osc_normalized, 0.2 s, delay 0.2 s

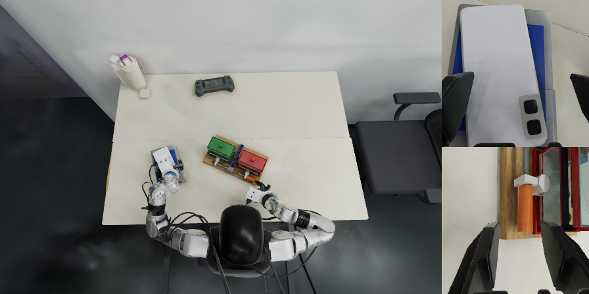R 239 -89 63, 63 35 -70, 78 -32 54, 33. L 311 284 119, 65 21 -73, 36 -93 4, 80. Camera 36 51 1104, 34 2 -94, 3 -100 -1

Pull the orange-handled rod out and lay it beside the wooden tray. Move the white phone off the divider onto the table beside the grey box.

[-0.001, 0.000, 0.002, 0.000, 0.000, 0.000, 0.19, 0.018, 0.024, -0.017, 0.011, 0.007, 0.051, -1.00]
